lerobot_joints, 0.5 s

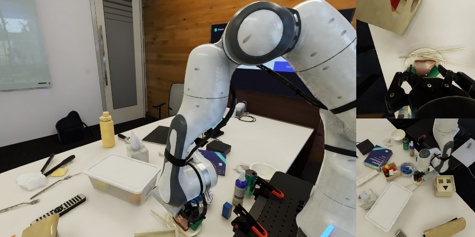R joints 31 45 -4 -135 45 179 78, 406 136 34, 0 -3 -100, 99 -12 0, 86. Camera 92 549 642, 61 -72 -34, -76 -65 3
{"j1.pos": 31.4, "j2.pos": 45.1, "j3.pos": -3.7, "j4.pos": -134.8, "j5.pos": 45.3, "j6.pos": 178.8, "j7.pos": 78.0, "grip.pos": 98}

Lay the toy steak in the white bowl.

{"j1.pos": 28.6, "j2.pos": 46.4, "j3.pos": -1.1, "j4.pos": -133.1, "j5.pos": 46.4, "j6.pos": 179.2, "j7.pos": 76.6, "grip.pos": 98}
